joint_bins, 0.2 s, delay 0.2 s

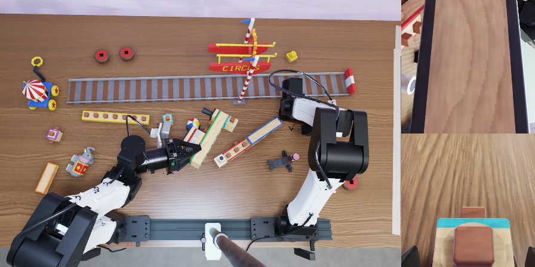R joints -5 120 61 -24 60 82, 337 -418 39, 0 -86 -50, -100 0 -1, 56. L joints -25 80 11 51 50 -88, 213 15 146, 26 -95 -19, 24 -13 96, 31. Camera 40 21 912, 28 -2 -96, 0 -100 2

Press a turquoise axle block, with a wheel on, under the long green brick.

128 128 127 128 129 128 40 128 128 128 128 128 128 0
